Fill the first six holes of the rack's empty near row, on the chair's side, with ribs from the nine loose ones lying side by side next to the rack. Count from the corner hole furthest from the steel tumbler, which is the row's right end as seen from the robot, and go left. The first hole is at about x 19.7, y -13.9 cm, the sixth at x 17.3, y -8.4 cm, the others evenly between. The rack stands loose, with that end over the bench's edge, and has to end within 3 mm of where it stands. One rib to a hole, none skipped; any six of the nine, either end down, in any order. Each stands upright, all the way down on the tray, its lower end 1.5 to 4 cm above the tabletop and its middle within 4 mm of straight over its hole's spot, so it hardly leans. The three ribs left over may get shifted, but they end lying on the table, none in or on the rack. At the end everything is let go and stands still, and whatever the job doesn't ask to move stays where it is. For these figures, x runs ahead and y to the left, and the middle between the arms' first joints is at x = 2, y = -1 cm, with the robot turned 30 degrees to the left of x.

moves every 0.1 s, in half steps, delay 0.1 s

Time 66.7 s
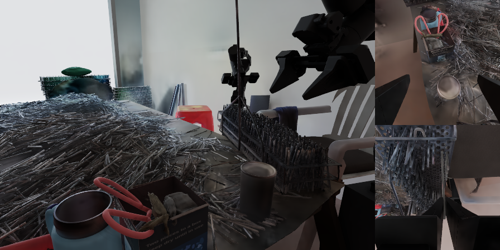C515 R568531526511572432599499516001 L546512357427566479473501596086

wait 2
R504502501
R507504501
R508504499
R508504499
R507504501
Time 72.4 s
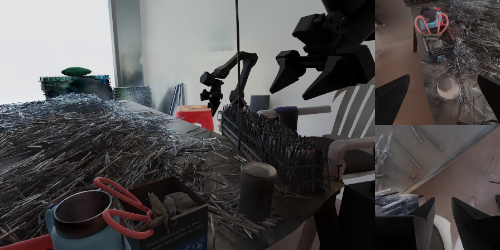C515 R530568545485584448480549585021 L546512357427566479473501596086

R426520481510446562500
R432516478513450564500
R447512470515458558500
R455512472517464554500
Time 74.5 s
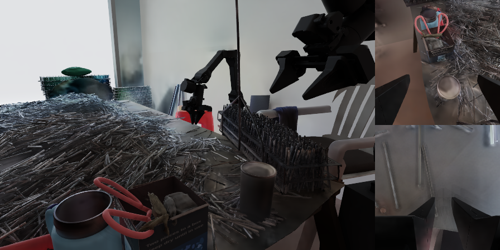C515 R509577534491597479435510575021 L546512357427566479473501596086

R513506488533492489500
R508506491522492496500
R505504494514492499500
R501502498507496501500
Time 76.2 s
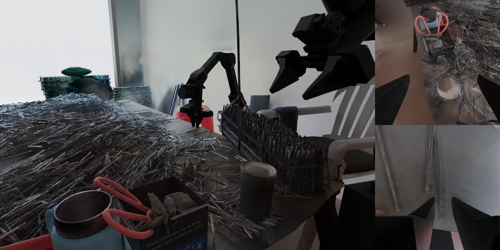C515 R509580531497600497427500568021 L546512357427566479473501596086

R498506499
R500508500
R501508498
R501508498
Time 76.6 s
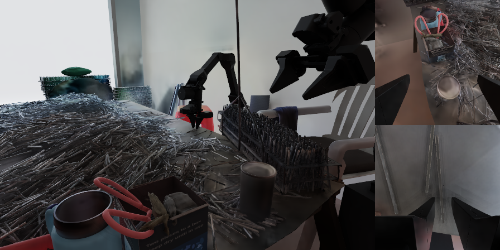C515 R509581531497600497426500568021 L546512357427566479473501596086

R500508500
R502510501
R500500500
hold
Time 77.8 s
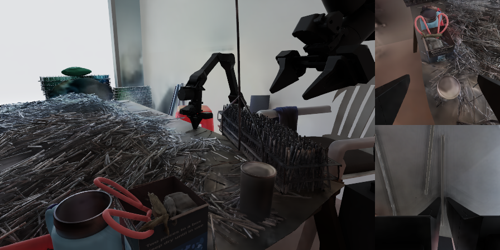C515 R509581530497600496426501567001 L546512357427566479473501596086

hold
hold
hold
hold
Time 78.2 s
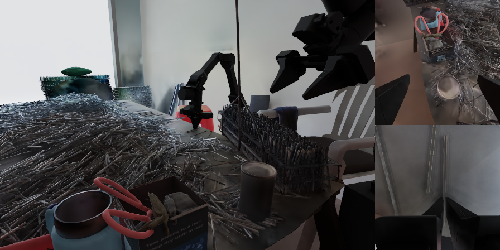C515 R509581530497600497426500568001 L546512357427566479473501596086

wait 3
R500488500
R499476502
R475472513
R452470525
R448494526497502500500
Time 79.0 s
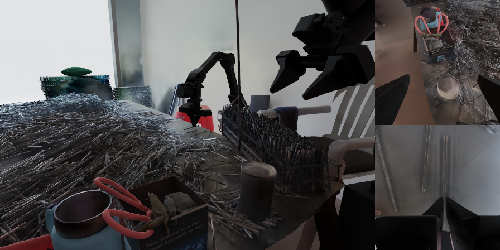C515 R505577533497600497426500568001 L546512357427566479473501596086

R458516521
R479526509
R493520502
R500510500500500500520
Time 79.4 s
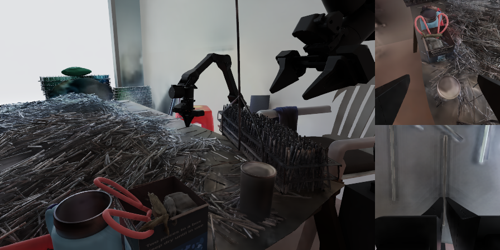C515 R499581536498600496427501568003 L546512357427566479473501596086

R500504500500500500520
R500498497499500502516
hold
hold
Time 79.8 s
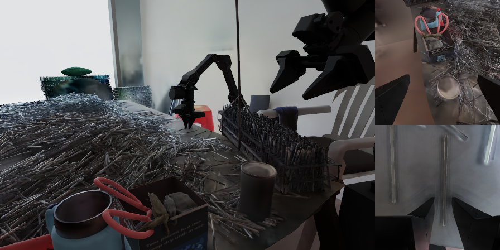C515 R499581536497600496427501568020 L546512357427566479473501596086

hold
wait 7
R499488502
R500478500
R502468501484500512500
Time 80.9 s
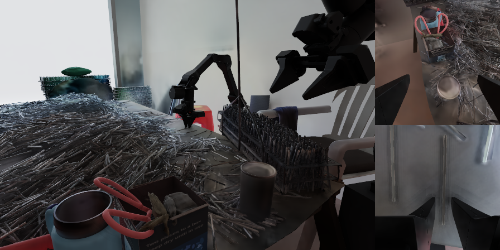C515 R500578536496600495427501568020 L546512357427566479473501596086

R503466503471502525500
R505474510457504537500
R506478511452502543500
R509484511455500543500
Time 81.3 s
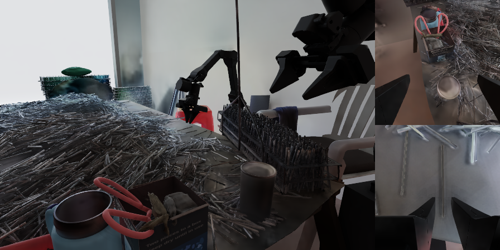C515 R501574538472590467428503569020 L546512357427566479473501596086

R509488511459498541500
R509506508471498533500
R508520507479498524500
R505524504488500514500
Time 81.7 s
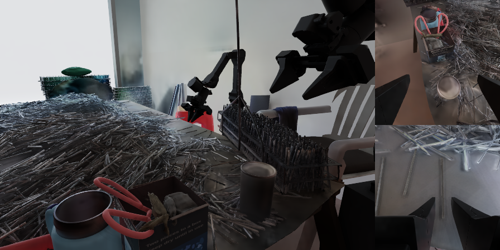C515 R502576539455574451427501568020 L546512357427566479473501596086

R502522504495500506500
R500514500
R500506500
hold
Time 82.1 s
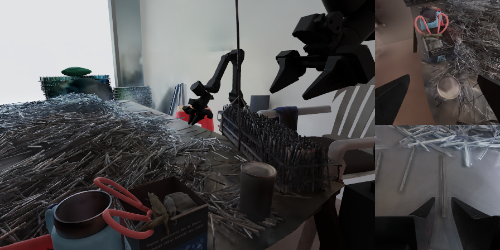C515 R503578539454573450427501568020 L546512357427566479473501596086

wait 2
R497502500
R497504500
R498508499
R496506499
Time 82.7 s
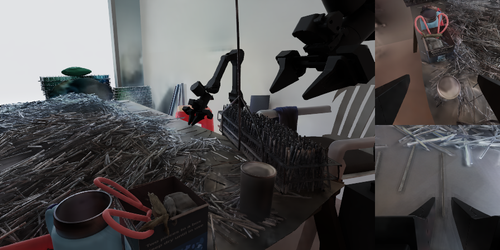C515 R502579539454573450427501568020 L546512357427566479473501596086

R498508499500502500500
R498508499
R500510500
R500508500
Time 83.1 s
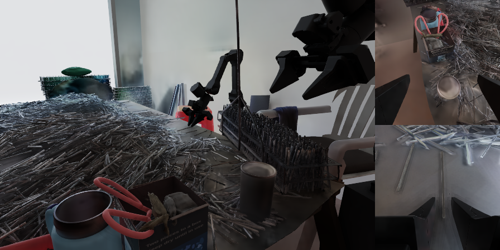C515 R502581539453573450427500568020 L546512357427566479473501596086

R500508500
R500500500
R500500500
hold
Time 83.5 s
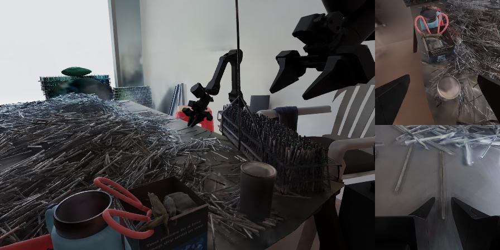C515 R502581539453572450427500568020 L546512357427566479473501596086

hold
R500500500500500500480
R500500500500500500480
R501502498500500500493
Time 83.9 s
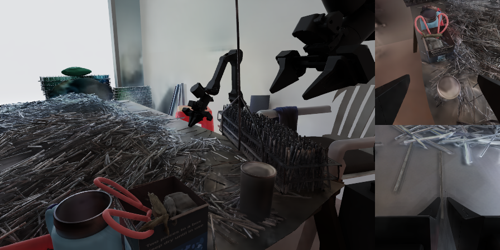C515 R502581539452572450427500569001 L546512357427566479473501596086

hold
R502484501
R502468501
R500440500
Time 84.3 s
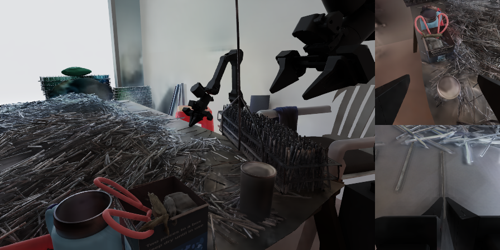C515 R502577539453573450427500569001 L546512357427566479473501596086

R497420500
R497424500
R499440502
R500466500
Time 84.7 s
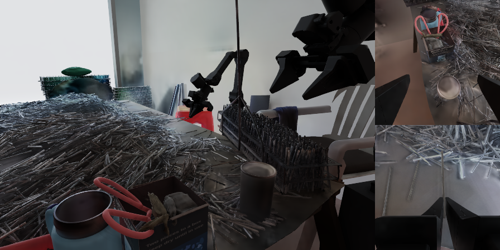C515 R502565539453573450427500569001 L546512357427566479473501596086

R498486499
R497496500
hold
R504496501495508493500
R511492499489514485500
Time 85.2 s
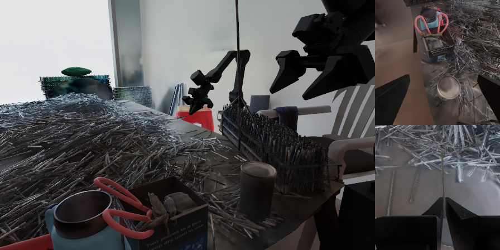C515 R503564539454574450429503571001 L546512357427566479473501596086

R524486500481526470500
R533480499476536461500
R547476498471548448500
R557472502470556440500
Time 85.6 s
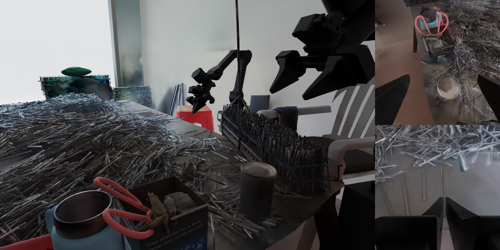C515 R509561539461577450451529582001 L546512357427566479473501596086

R565472501470560437500
R569468499473560437500
R574470498477562438500
R574470498478562436500
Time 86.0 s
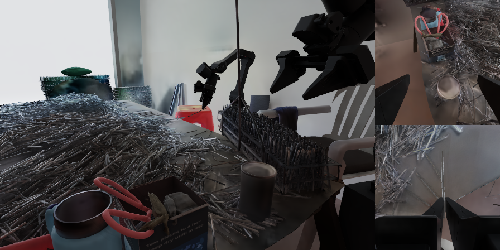C515 R525554538476583450515554583001 L546512357427566479473501596086

R575472496481562436500
R575470496484562436500
R578470496490564436500
R576472497493564435500
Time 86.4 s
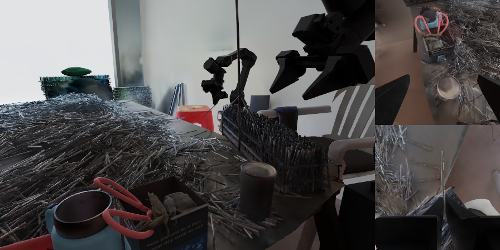C515 R540547537492587451570540559001 L546512357427566479473501596086

R576470497495564435500
R578468499498564435500
R581462499498562438500
R581458499498562438500
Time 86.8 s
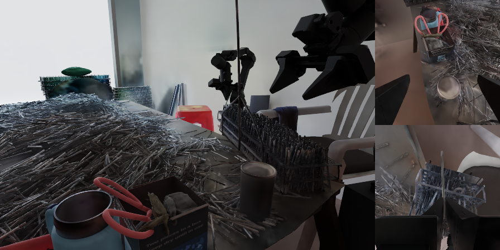C515 R556541536508587451598503520001 L546512357427566479473501596086

R573446492484542457500
R568438485472524478500
R542452476467500501500
R521472470470486516500
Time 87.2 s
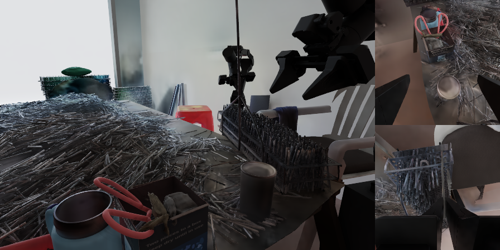C515 R567531533511577438599490505001 L546512357427566479473501596086

R507494474480484517500
R506504478489488509500
R501506490497494503500
hold
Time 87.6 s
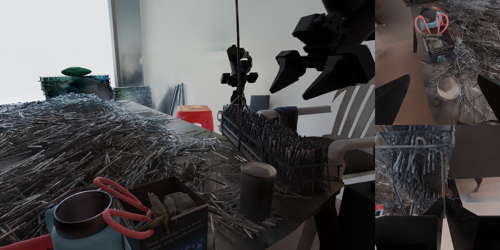C515 R568531529511572432599499516001 L546512357427566479473501596086

hold
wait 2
R501500498
R507502498
R508502499
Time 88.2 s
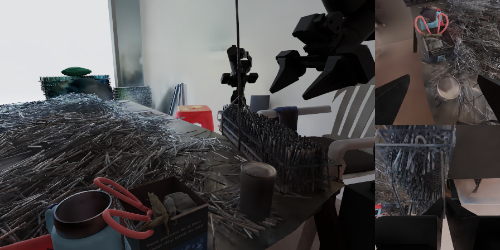C515 R568531529511572432599500516001 L546512357427566479473501596086

R507502501
R507502501
R509502502
R507504501
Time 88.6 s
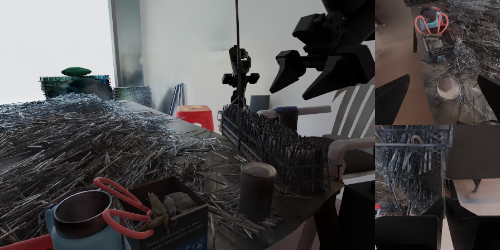C515 R570531529511572432599500516001 L546512357427566479473501596086

R504506501
R502508501
R499510502
R500508500
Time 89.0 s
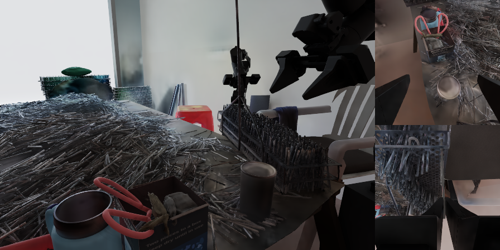C515 R570533529511572432599500516001 L546512357427566479473501596086

R500508500
R502508501
R502510501
R500510500
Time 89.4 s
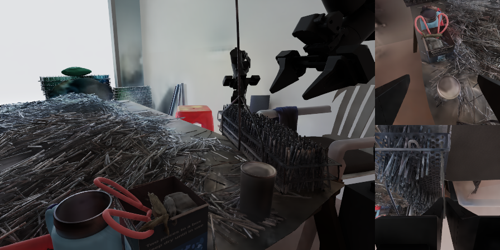C515 R570534529511572432599500516001 L546512357427566479473501596086

R499506502
hold
hold
hold
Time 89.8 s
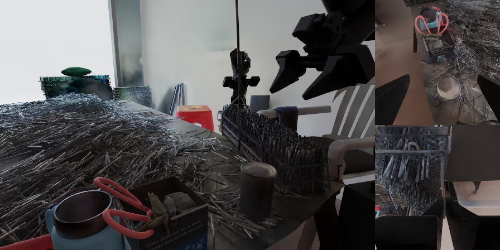C515 R570535529511572432599500516001 L546512357427566479473501596086

hold
R500506500
R500518500
R500530500
R500538500
R499544502
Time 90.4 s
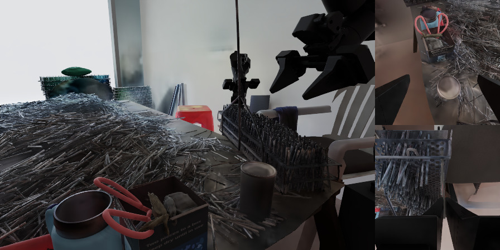C515 R570541530511572432599500516001 L546512357427566479473501596086

R499542502
R500540500
R500536500
R500528500
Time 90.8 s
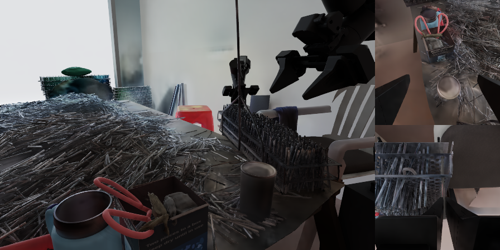C515 R570549530511572432599500516001 L546512357427566479473501596086

R500520500
R500510500
R500506500
R500502500500500500516
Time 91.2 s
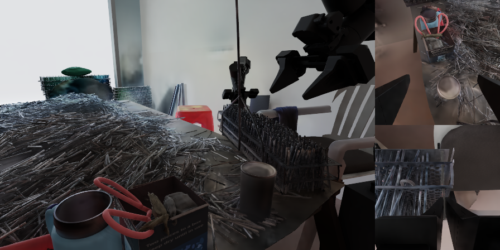C515 R570551530511572432599500516002 L546512357427566479473501596086

R500502500500500500516
R500500500500500500513
hold
hold
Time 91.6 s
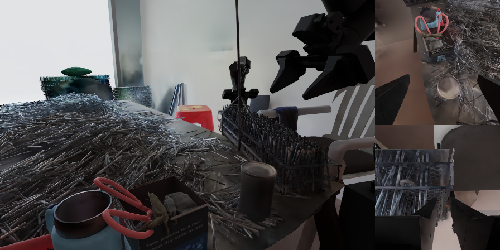C515 R570551530511572432599500516015 L546512357427566479473501596086

hold
hold
R499488507500500500516
R500478516500500500516
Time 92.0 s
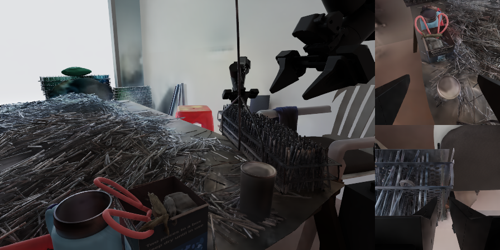C515 R570551530511572432599500516024 L546512357427566479473501596086

R508456528500500500506
R514436536
R522434535
R529444531
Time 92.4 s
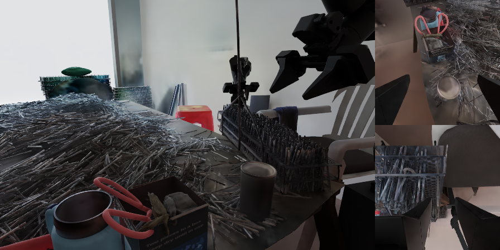C515 R574538537512572432599500517029 L546512357427566479473501596086

R524462521
R517474514
R508488507
R502496504
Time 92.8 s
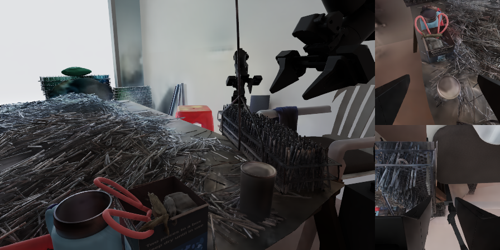C515 R577534539511572432599500516029 L546512357427566479473501596086

hold
hold
hold
hold
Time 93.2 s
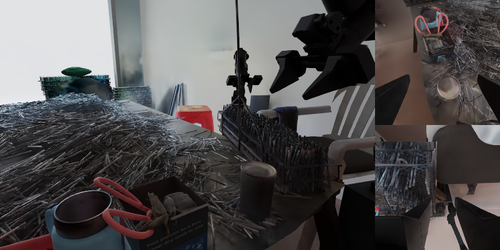C515 R577534540511572432599500516029 L546512357427566479473501596086

hold
hold
hold
hold
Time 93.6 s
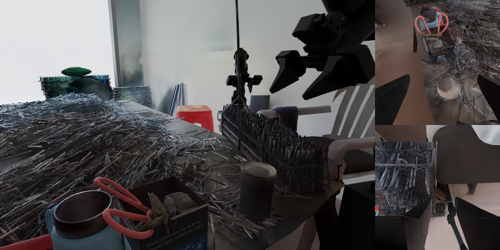C515 R577534540511572432599500516029 L546512357427566479473501596086

hold
hold
hold
hold
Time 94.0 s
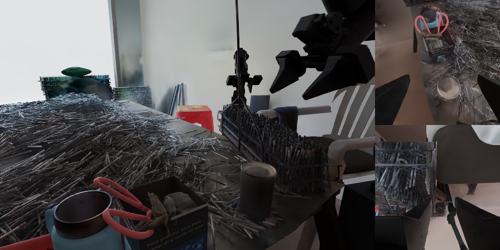C515 R577534540511572432599500516029 L546512357427566479473501596086

done
